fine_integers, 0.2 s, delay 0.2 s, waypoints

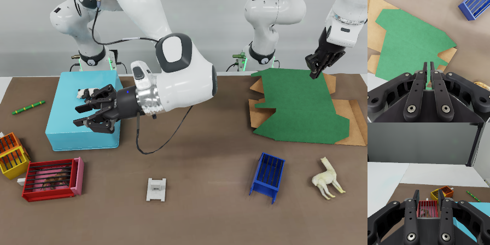R 630 -262 345, 6 -96 -28, -100 -7 1, 39. L 435 421 288, 0 0 -100, 34 -94 0, 8. Camera 1052 -30 889, -59 4 -81, 4 100 2
62977,-26231,34470,14715,-13709,11002,3894,43466,42145,28760,30912,5372,-38,837

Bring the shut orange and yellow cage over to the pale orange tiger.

63401,-29755,32350,15163,-14037,9844,3835,43447,42156,28767,30942,5369,45,924
